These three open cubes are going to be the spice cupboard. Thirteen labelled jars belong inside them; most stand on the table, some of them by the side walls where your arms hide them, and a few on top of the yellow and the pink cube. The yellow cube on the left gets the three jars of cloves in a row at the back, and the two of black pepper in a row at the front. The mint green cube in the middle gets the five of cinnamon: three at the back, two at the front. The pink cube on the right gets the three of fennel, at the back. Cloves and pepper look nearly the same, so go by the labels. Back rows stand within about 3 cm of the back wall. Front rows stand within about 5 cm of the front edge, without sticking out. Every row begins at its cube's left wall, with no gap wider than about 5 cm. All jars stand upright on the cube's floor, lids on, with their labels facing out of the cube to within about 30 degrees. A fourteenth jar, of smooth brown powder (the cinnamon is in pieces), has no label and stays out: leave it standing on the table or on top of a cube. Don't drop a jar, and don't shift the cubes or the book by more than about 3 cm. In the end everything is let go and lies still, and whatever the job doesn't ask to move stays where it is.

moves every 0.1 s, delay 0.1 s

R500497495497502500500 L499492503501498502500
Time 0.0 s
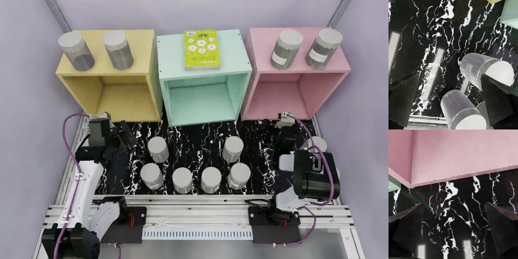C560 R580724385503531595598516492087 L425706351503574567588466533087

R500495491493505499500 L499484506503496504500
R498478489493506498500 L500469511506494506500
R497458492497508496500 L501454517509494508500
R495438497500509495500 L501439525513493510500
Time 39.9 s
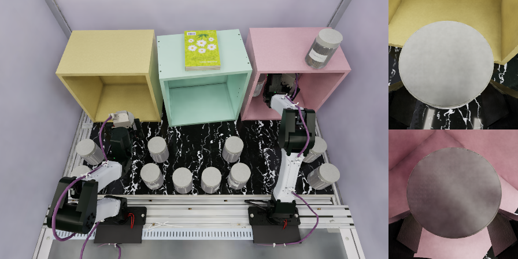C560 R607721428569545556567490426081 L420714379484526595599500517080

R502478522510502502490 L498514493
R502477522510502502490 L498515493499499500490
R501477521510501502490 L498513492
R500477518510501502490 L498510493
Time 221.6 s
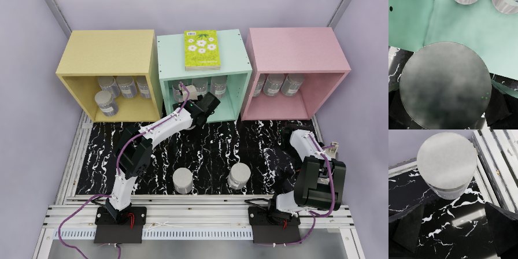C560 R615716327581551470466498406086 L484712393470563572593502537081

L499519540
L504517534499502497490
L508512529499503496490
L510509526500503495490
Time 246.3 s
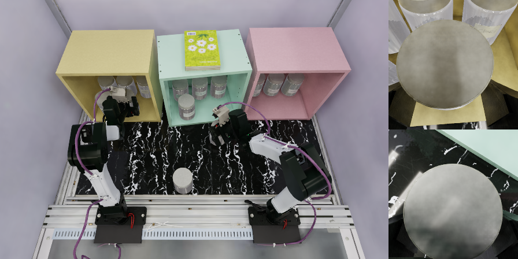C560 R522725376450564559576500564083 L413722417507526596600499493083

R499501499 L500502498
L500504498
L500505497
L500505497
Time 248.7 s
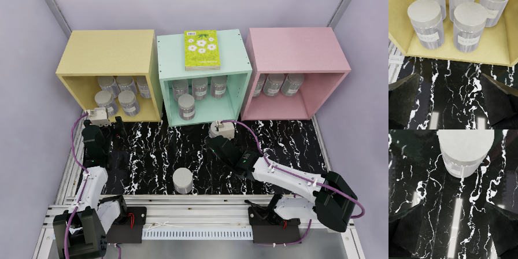C560 R520711350492560580599500511086 L406697371487523596599500513086

R501487492510536499500 L490512457490490498500
R502488494509532498500 L490514463490491498500
R504489494509527497500 L490511468492491498500
R507489497509522496500 L491505476495493499500
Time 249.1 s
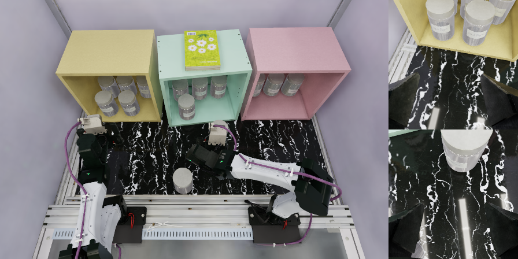C560 R513711347512558580599501485086 L404695361480525595598500521086

R506488500509518496500 L492497482498494499500
R506491508509514496500 L493498489498496500500
R506493513509511496500 L495499494499497500500
R508494514508508496500 L497501497
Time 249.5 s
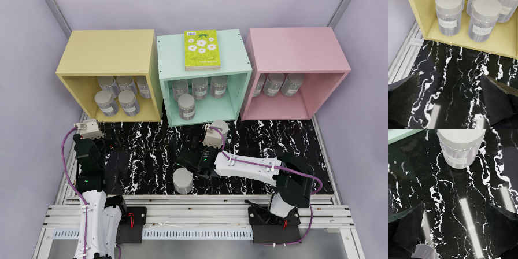C560 R510712347521557579596502473086 L403693357477525594597500524086

R511493515508507496500 L497503498
R513492514507505495500 L497502498
R515491516507505495500 L497502498
R514492515507504495500 L498502498
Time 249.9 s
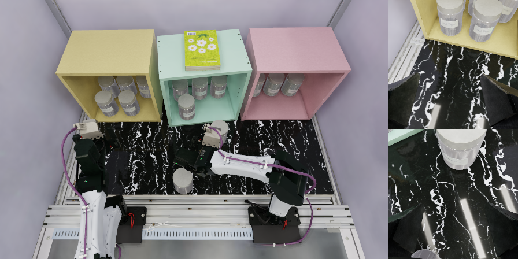C560 R511713349524557579595502470086 L402693356476525594597500525086

R514494515507503494500 L498502499
R514495514506503493500 L499502499
R515496512506502492500
R515496509505502492500
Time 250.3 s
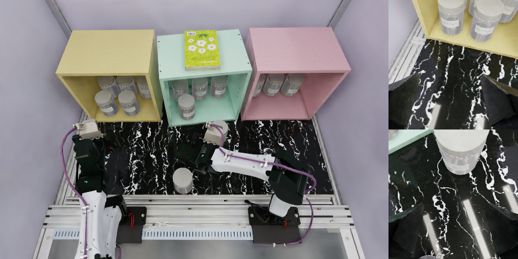C560 R511713352525556579595504468086 L402693356475525594597500526086

R515495506505502492500
R515495505505502492500
R515495504505502492500
R515495504505502492500
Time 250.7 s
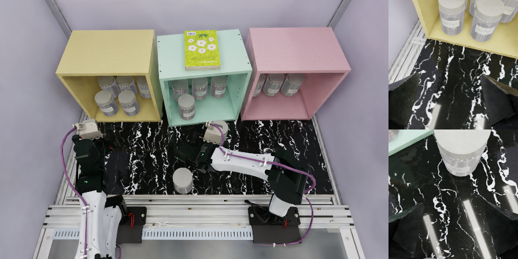C560 R511713352525556579595504468086 L402693356475525594597500526086

R515496504505502492500
R514497503504501493500
R511499501502501494500
R507499500501500496500
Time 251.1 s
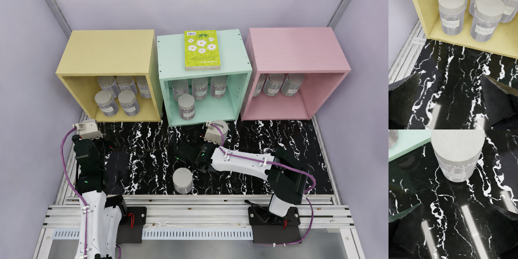C560 R513712353528552581594502467086 L402693356475525594597500526086

R502498500
hold
hold
hold
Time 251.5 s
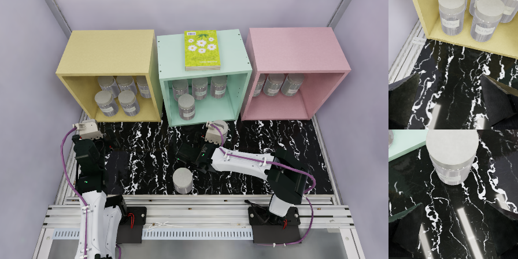C560 R515712353530550581594499467086 L402693356475525594597500526086

hold
hold
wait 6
R498504508500499501500
R497507517500498502500
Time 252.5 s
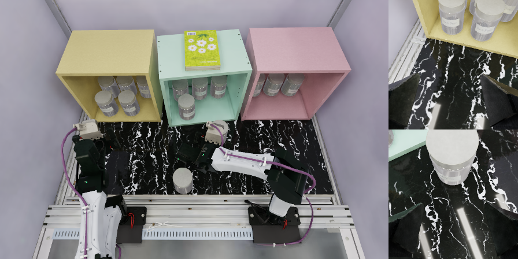C560 R515712354529550582594498467086 L402694356475525593597500526086

R500513527500498503500
R503518534500498503500
R504522537500497503500
R502522537500497503500
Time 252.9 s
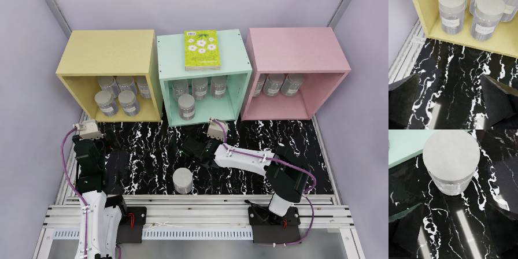C560 R518715361531549582594498466086 L402694356475525593597500526086

R497519529500496503500
R496518525500496503500
R495516521500496504500
R497515519500497504500
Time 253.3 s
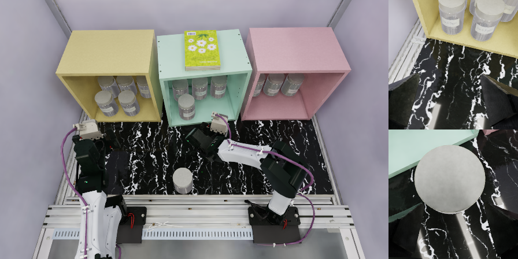C560 R521720370530549582594498467086 L402694356475525593597500526086

R498514518499498503500
R496511512499498503500
R496510509499498503500
R496509507499498503500
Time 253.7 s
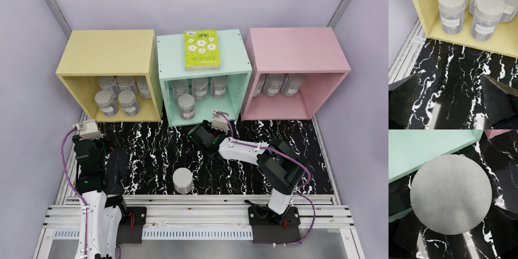C560 R522722374531549582594497466086 L402694356475525593597500526086

R498510508499499503500
R500512507498499503500
R501513507498499502500
R500512506498499502500
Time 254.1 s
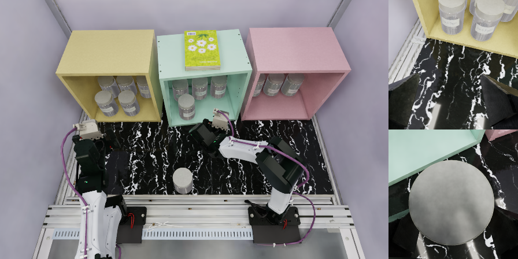C560 R523724376531549581594498466086 L402694356475525593597500526086

R498510504
R497509503
R496508502499499503500
R496508501499499503500
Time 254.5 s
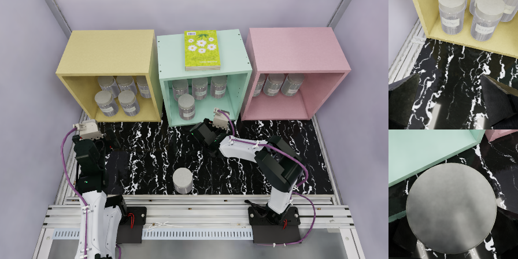C560 R523724377531549581594497466087 L402694356475525593597500526086

R496507501499499503500
R496507501499499503500
R497507501
R498504501
R498502501
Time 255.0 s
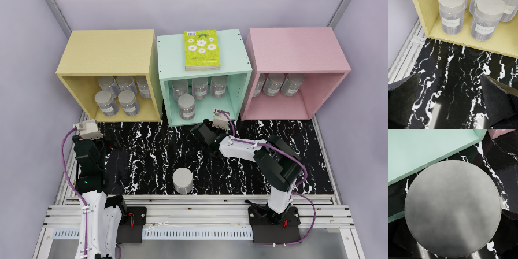C560 R523726377530551581594498466086 L402694356475525593597500526086

R498499501
hold
hold
hold
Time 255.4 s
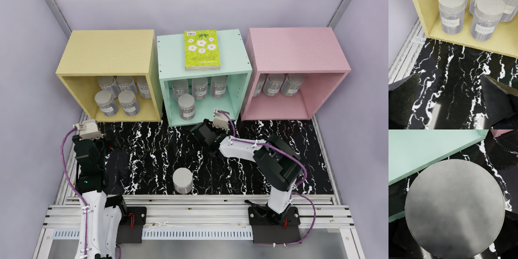C560 R523726377529551581594499467087 L402694356475525593597500526086

hold
R500499500500500499463
R500499500500500499463
R500499500500500499470
R500499500500500500470
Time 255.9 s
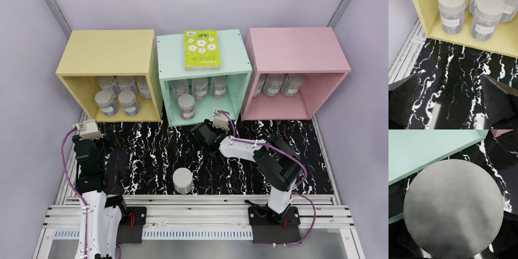C560 R523726377529551581594499467081 L402694356475525593597500526086

R500499500500500500470
R502490498499500498490
R504481495497499496490
R502467498498497497490
R500453501499495499490
R495451506502492502490
R490451512505490505490
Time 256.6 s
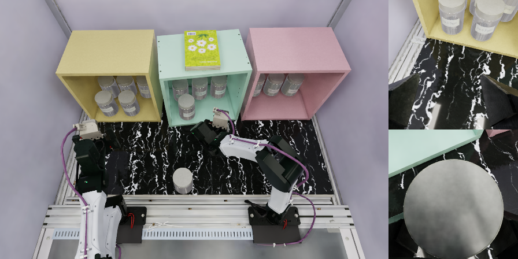C560 R524722375529554579595493470081 L402694356475525593597500526086

R491460513506488506490
R491468513506487505490
R491473512506486505490
R493477509505486504490
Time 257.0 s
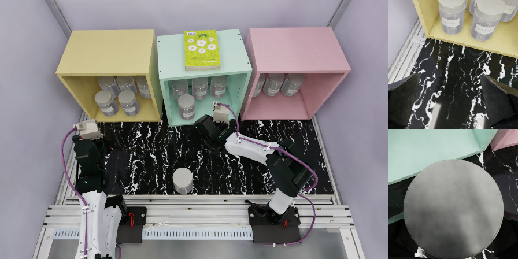C560 R523717377521554582598495479081 L402694356475525593597500526086

R493479509505486504490
R493478509505486505490
R491477510506484506490
R490476510506483506490
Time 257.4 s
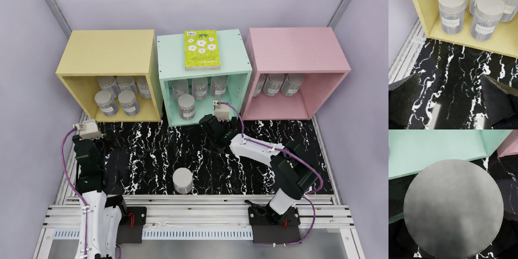C560 R523717378511556582599494492081 L402694356475525593597500526086

R487475512507479506490
R486474513507475506490
R486474513507471506490
R486473513508469506490
